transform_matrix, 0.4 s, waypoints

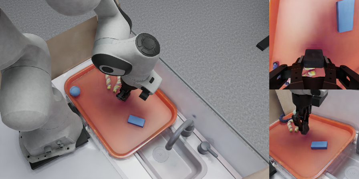R 261 3 61, -12 21 -97, -87 -49 0, 40. Camera 74 -398 845, 25 43 -87, 87 -49 0
matrix: 0.470 -0.874 -0.121 0.261 -0.848 -0.486 0.212 0.003 -0.244 0.003 -0.970 0.061; gripper: 0.040

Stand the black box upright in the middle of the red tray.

matrix: 0.465 -0.876 -0.125 0.270 -0.847 -0.481 0.227 0.011 -0.259 0.001 -0.966 0.050; gripper: 0.000
